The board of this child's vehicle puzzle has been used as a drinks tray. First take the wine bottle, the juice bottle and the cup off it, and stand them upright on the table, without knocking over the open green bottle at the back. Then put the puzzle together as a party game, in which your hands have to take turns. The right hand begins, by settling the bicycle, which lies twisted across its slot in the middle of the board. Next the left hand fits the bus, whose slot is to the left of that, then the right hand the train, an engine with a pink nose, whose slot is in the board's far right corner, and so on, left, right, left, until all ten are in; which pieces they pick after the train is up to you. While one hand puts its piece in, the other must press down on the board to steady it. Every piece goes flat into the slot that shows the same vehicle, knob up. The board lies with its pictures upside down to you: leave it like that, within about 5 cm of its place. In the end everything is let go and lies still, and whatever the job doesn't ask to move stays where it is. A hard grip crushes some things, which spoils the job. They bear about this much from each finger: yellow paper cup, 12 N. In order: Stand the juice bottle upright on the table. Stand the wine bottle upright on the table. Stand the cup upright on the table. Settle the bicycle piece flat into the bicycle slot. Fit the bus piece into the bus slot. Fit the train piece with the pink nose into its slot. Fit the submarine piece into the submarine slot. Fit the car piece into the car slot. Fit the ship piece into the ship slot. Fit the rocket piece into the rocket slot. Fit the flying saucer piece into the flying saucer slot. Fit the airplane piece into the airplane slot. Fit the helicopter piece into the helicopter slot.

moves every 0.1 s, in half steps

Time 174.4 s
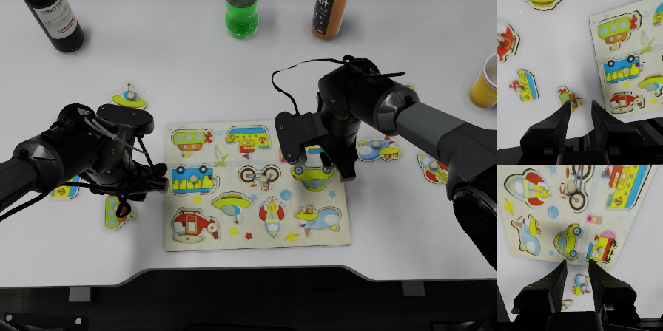C572 R528704323503600497491503600034 L448701309499600500599501486033

R527482462508628507500 L443540467496420497500
R528484464508626507500 L467556477496450497500
R530486463508624507500 L485562485497474499500
R522510474508600507500 L496556488497490499500
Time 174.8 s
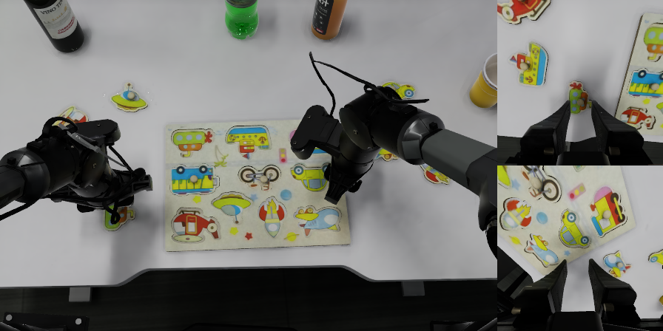C572 R534704314502600497557501582034 L442708307500600501599500513033

R517532484508576507500 L498548488
R507538501507542505500 L497530486
R501534511507522505500 L497520486
R499518514506508503500 L499514485494500501500
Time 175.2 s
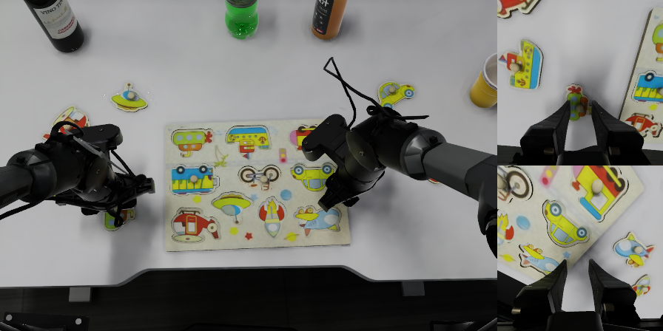C572 R536711311501600498576501565034 L443711308501600502599499514033

R497504515506502503500 L498514483494500501500
R497494515 L496512484494500501500
R498492513 L496512484494498501500
R498492513 L498510488
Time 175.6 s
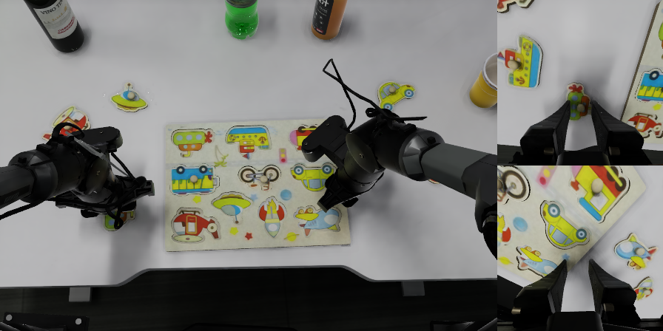C572 R536712312500600499576500565034 L442712306500600500599500514033

R498492513 L500506491
R499492512 L500502496
R499494510
R498494508
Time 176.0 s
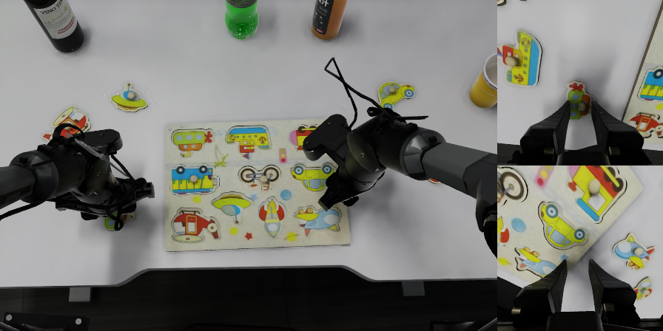C572 R536712312500600500576500565034 L442712306500600499599500515033

R497494506
R497494506
R497496504
hold
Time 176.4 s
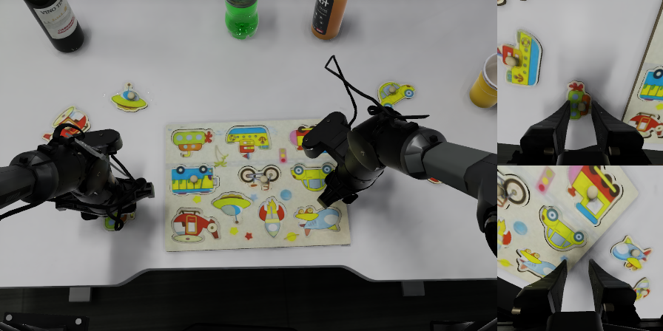C572 R536711313499600501576500565034 L442712306500600499599500515033

hold
hold
R503506496497500499500 L500500500500500500467
R503512494495500498500 L500500500500500500467
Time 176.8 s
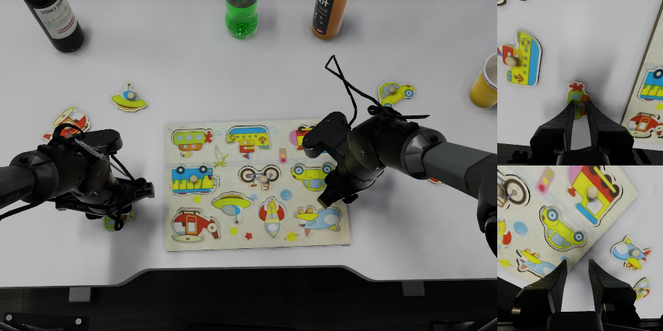C572 R536711313499600501576500565034 L442712306500600499599500515016

R505514493494500497500 L500484500500500500481
R504518491494500497500 L500468500500500500489
R506526485490500494500 L502446499500500500489
R508532482487500493500 L503430501500502500489
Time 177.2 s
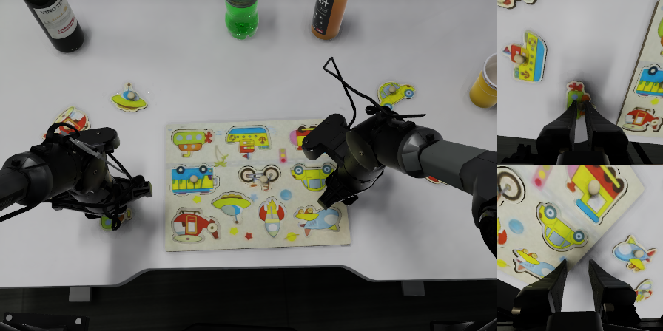C572 R536713313500600499576500565034 L442709305500600498599500515012

R508526485490500494500 L516442521502522499490
R506522485491500496500 L527460538502540499490
R506522485494500497500 L552472567503582501490
R506522485494500497500 L572476586503612501490
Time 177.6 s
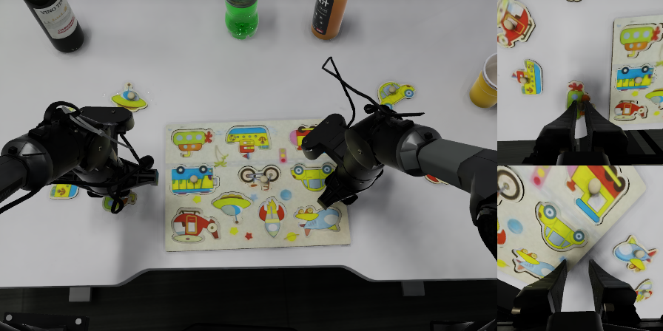C572 R536713313501600498576501565034 L447702312500600499599500488012

R506522485494500497500 L587478594501634502490
R506522485494500497500 L592480594502644504490
R506522485494500497500 L597486586502646504490
R506522485494500497500 L597488579502646504490
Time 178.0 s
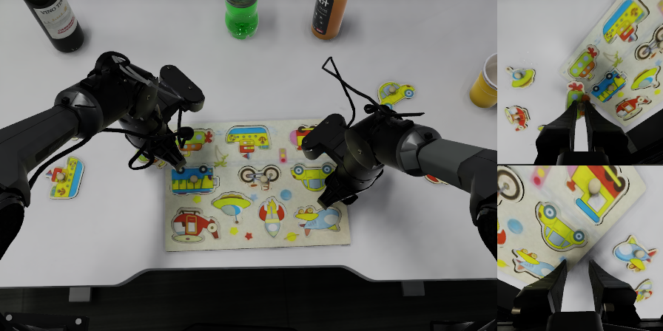C572 R536713313501600498576501565034 L462700327500600501562501422012

R506522485494500497500 L582516560502622504490
R506522485494500497500 L567542544502598504490
R506522485494500497500 L539554522501558502490
R506522485494500497500 L520550512503530501490
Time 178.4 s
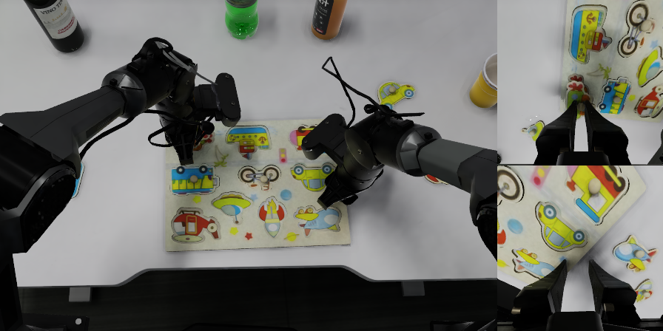C572 R536713313501600498576501565034 L470708333498600499517499401012

R506522485494500497500 L512526509504512500490
R506522485494500497500 L508508507504504498490
R506522485494500497500 L506500503
R506522485494500497500 L505498502
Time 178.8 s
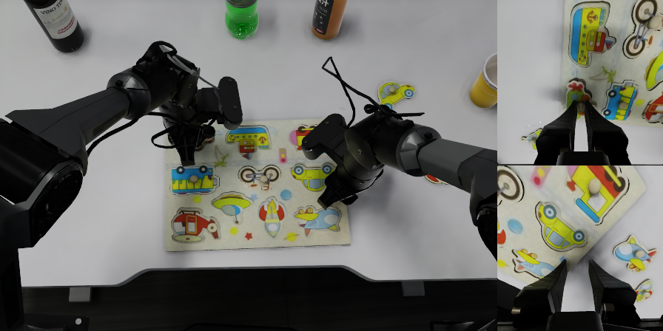C572 R536713313501600498576501565034 L471710334499600500515500401012

R506522485494500497500 L505498502
R506522485494500497500 L505498502
R506522485494500497500 L505498502
R506522485494500497500 L504498503
R506522485494500497500
R506522485494500497500
R506522485494500497500
R506522485494500497500
R506522485494500497500 L500502500
R506522485494500497500 L501504497499500503490
R506522485494500497500 L497510495
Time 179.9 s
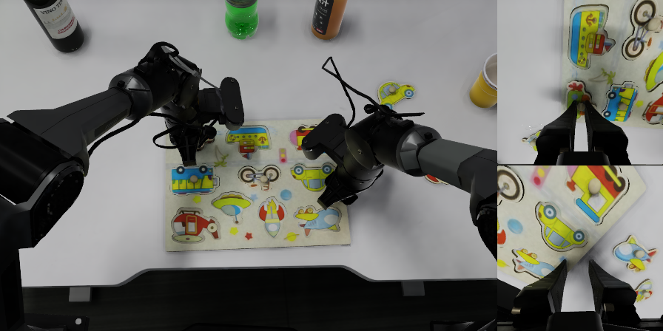C572 R536713313501600498576501565034 L472710333499600501514501401012

R506522485494500497500 L496516493496500505490
R506522485494500497500 L494514494
R506522485494500497500 L495508496
R506522485494500497500 L496504497
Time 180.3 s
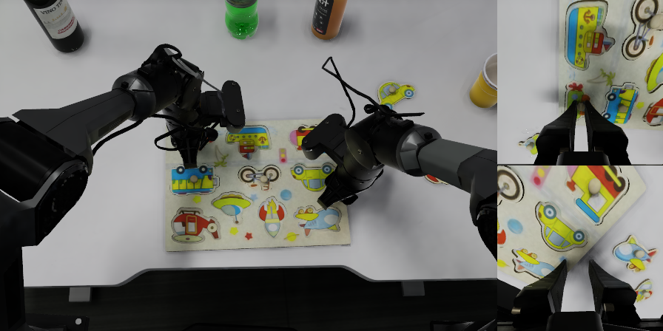C572 R536713313501600498576501565034 L472712333499600500513500401012

R506522485494500497500 L496504497
R506522485494500497500 L495504496
R506522485494500497500 L494504497
R506522485494500497500 L495504496
R506522485494500497500 L496502497
R506522485494500497500 L496502497
R506522485494500497500 L496502497
R506522485494500497500 L497502499
R506522485494500497500
R506522485494500497500
R506522485494500497500
R506522485494500497500
R506522485494500497500
R506522485494500497500
R502512492496500497500 L499500498500500500523
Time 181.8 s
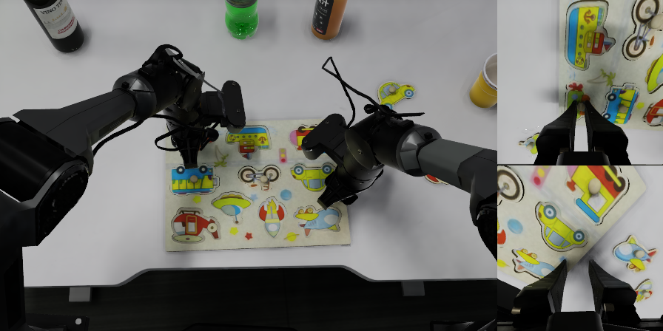C572 R536713313501600498576501565034 L472712333498600500514500401012

R502500499500500500500 L499498498500500500523
R501486497 L499482498500500500517
R500470496 L500466500
R500450496 L500444500
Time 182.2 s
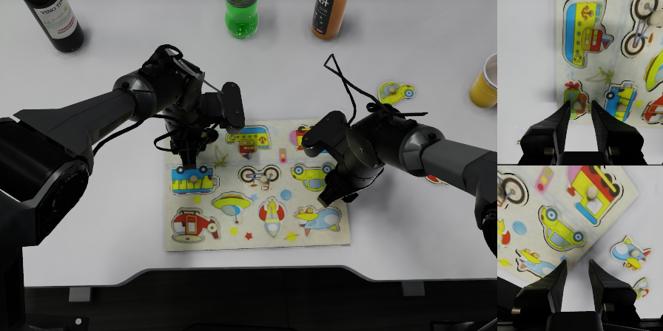C572 R536710313500600500576500565034 L471711332497600498513498401033

R501438493 L503424501
R503454510495518498500 L504432498504490495500
R506474528495538498500 L500450491504482495500
R515486565494580501500 L491468471506460494500
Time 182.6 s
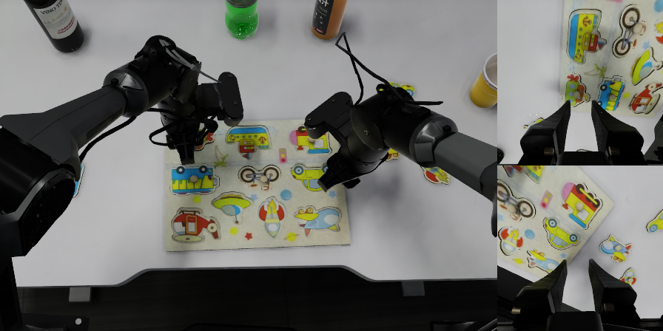C572 R536702318500600501583500556034 L470704331497600498520498402033

R524494591494610501500 L482478450504442495500
R538496609492632502500 L475482432506424494500
R548498610493642504500 L473482424510412493500
R560502606493644504500 L473496428510416490500
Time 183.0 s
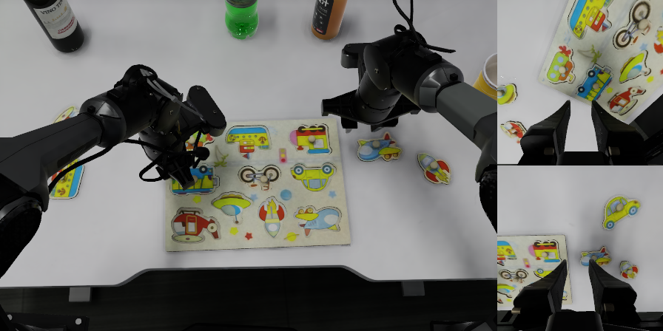C572 R543700338499600502599501489034 L464703318497600497558499419033

R567504603493646504500 L476510438510424490500
R575508593491644505500 L489524463509450491500
R582510588492644507500 L499532482510470493500
R566542560491612505500 L508526498508488493500
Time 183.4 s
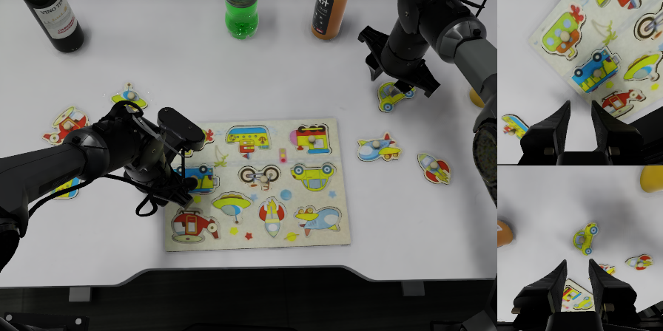C572 R556700356499600503562503421034 L461708311499600499579500438033

R548574538493580504500 L511520503508496493500
R522582511493542504500 L509510504504498495500
R503572501495520503500 L509502504
R495544498497508504500 L509498504
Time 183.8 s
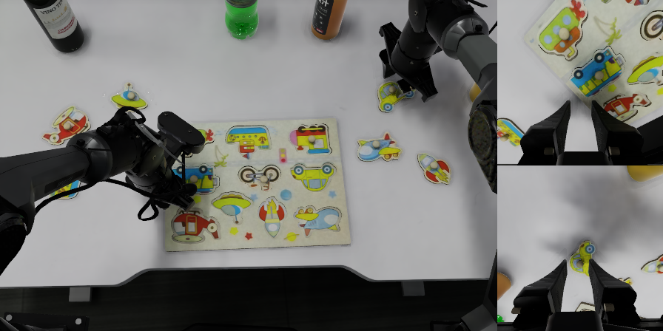C572 R561711359499600501540501408034 L461711311499600500579500439033

R492526493 L509496504
R491516491 L509494504
R492514489 L506496503
R492514489 L505496502
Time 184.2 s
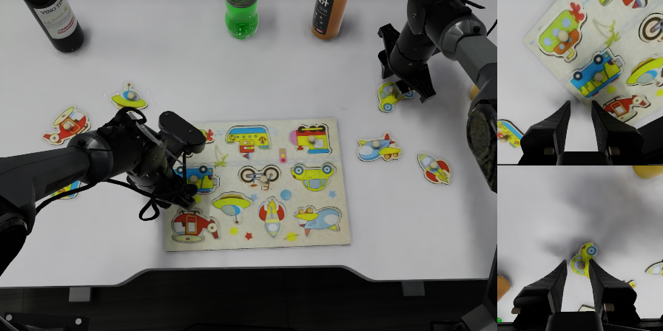C572 R561712359499600501540502408034 L461711311500600501579500439033

R492514489 L504496503
R493510492 L503496501
R497508495
R498504496
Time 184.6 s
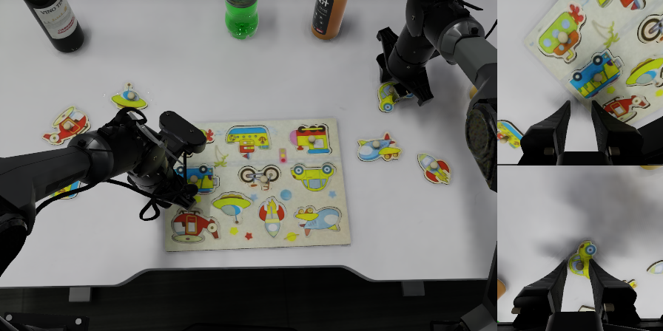C572 R560713358498600500539500408034 L462711312500600501579500439033

hold
hold
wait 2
R500500500500500500466 L498506496
R500500500500500500466 L496512493496500502500
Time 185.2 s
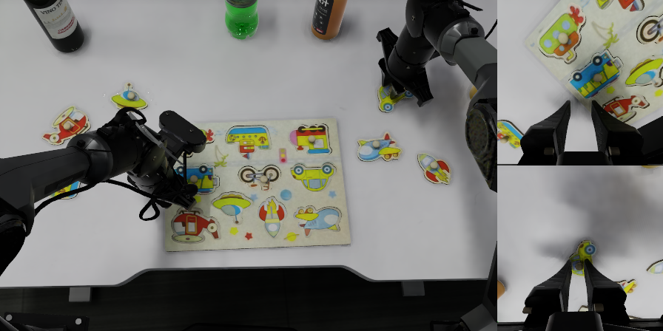C572 R560713358498600499539500408015 L462710312500600501579500439033

R500484500500500500481 L496514493
R499468498500500500489 L496516493496500505500
R499446498500500500489 L492526489492500507500
R498426501500500500489 L489534483489500508500
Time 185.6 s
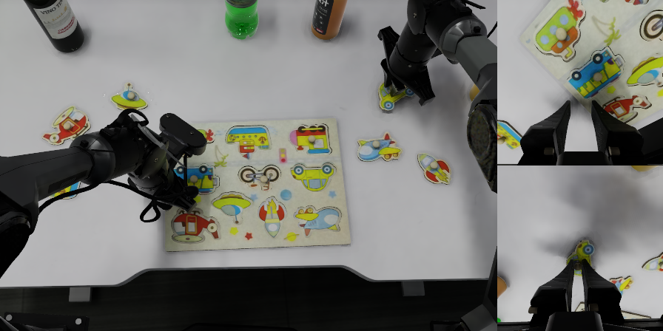C572 R560711357498600499539500408012 L461712311500600500579500439033

R484436495503480501490 L491528487490500507500
R469458489503462501490 L493520490494502506500
R444474471502424499490 L493520490494502506500
R425484454502396499490 L493520490494500506500
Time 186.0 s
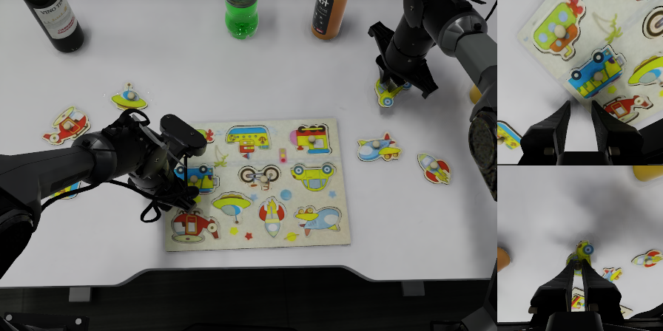C572 R555704355498600498559500420012 L461712311499600499579500439033

R415484444504374498490 L493520490493500504500
R412482443504366500490 L493520490493500504500
R416482441506364499490 L493520490494502506500
R421484438506362499490 L493520490494502506500
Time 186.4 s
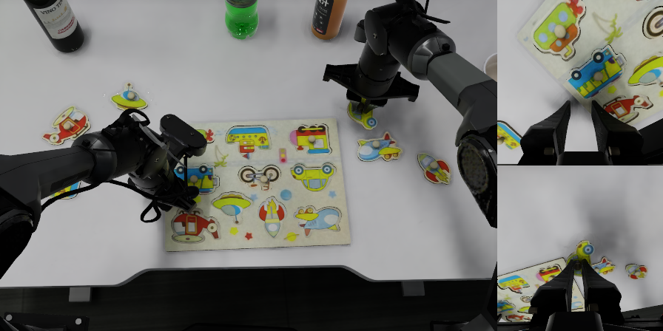C572 R541703344499600496598500480012 L461712311499600499579500439033

R427486433506362499490 L493520490494502506500
R432486430506362499490 L493520490493500504500
R440486428506362499490 L493520490493500504500
R444488426507362501490 L493520490494502506500
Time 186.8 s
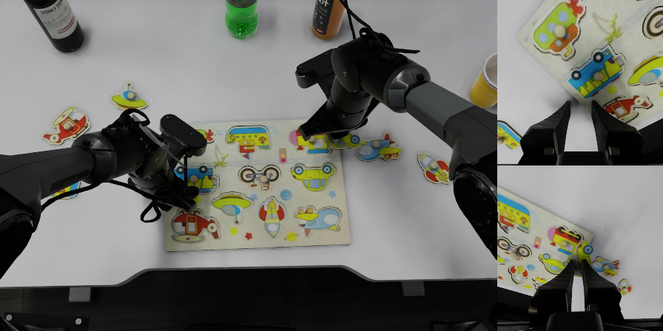C572 R530702331500600496585502553012 L461712311499600499579500439033

R450490425507362501490 L493520490494502506500
R455492424509364500490 L493520490494502506500
R465516439506388499490 L493520490494502506500
R474542455506412499490 L493520490493500504500
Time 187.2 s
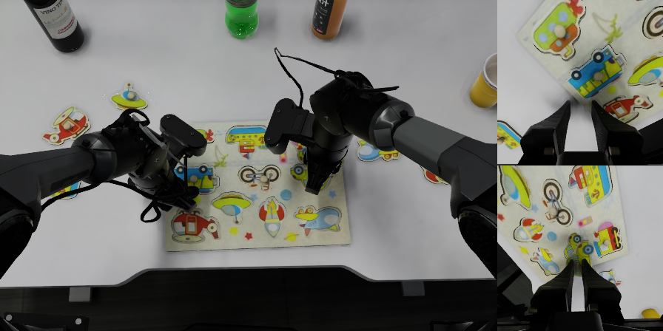C572 R523703318501600497532502595012 L461712311499600499579500439033

R485552481507448501490 L493520490493500504500
R493550495505474502490 L491520491494502506500
R497530504504488500490 L493520490494502506500
R498514505504492500490 L493520490494500506500
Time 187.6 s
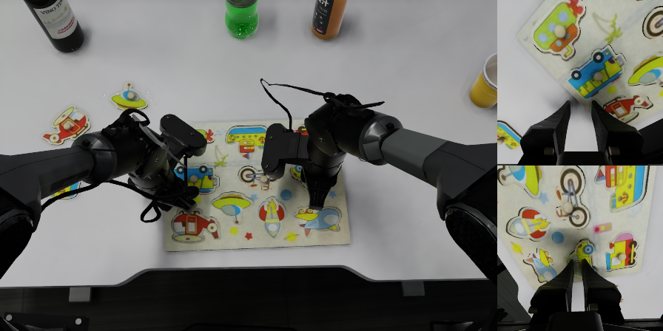C572 R522710316501600499519501598012 L461712311499600499579500439033

R498502505504494498490 L493520490494502506500
R497500504502494499490 L493520490493500504500
L493520490493500504500
L493520490494502506500
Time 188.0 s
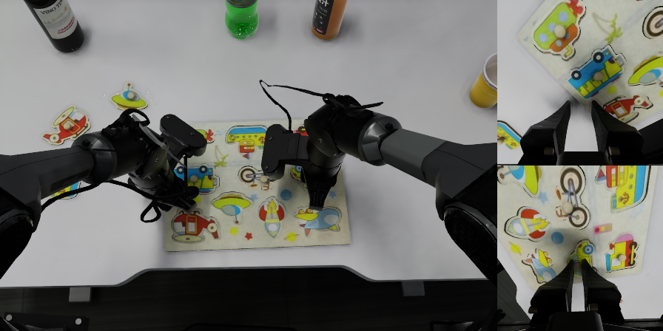C572 R522711316501600499518501598012 L461712311499600499579500439033

L493520490494502506500
L493520490494502506500
L493520490494502506500
L493520490493500504500
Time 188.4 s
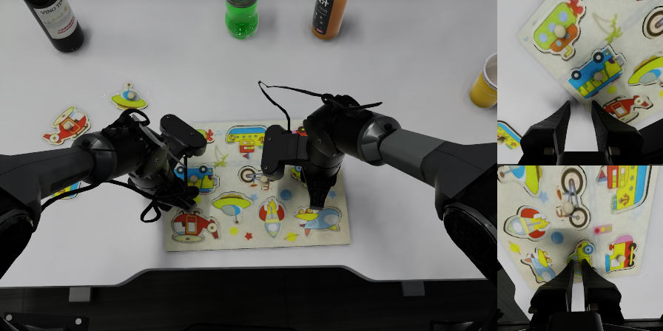C572 R522711317501600499516500599012 L461712311499600499579500439033

L493520490493500504500
L491520491494502506500
L491520491494502506500
L493520490494502506500
R504504500 L493520490494502506500
R505506502 L493520490493502504500
R506512499498500496490 L493520490493500504500
R507516496 L493520490494502506500
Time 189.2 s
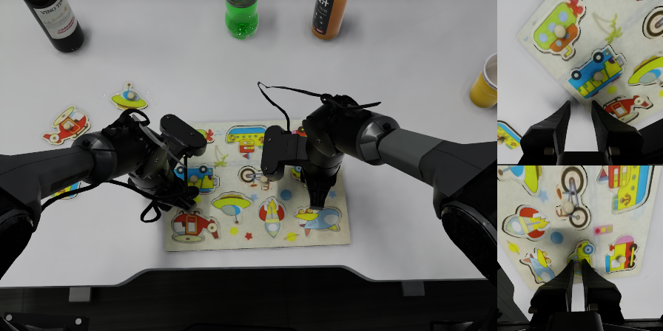C572 R522711317502600499515501599012 L461712311499600499579500439033

R507514496496502497490 L493520490494500506500
R504508498 L493520490494500506500
R504506498 L493520490493502504500
R502504499 L493520490493500504500
R502504499 L491520491494502506500
R502504499 L493520490494500506500
R504504498 L493520490494500506500
R504504498 L493520490494502506500
R501504497 L493520490493502504500
R502504499 L493520490493500504500
R502504499 L493520490494502506500
R502504499 L493520490494500506500
R502502499500500500523 L495510496496500502500
